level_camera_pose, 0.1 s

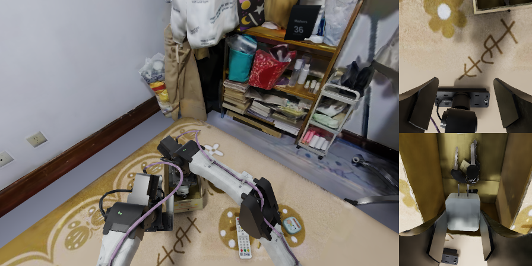R -73 731 424, -12 94 32, 99 8 13, 47. L -151 677 261, -2 89 46, 100 1 1, 86. Camera 866, -1 72 70, 100 1 0
R482683356488594532599508513047 L462669315498589546600501501086

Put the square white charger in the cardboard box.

R482690355492596528599504513001 L462669315498589546600501501087
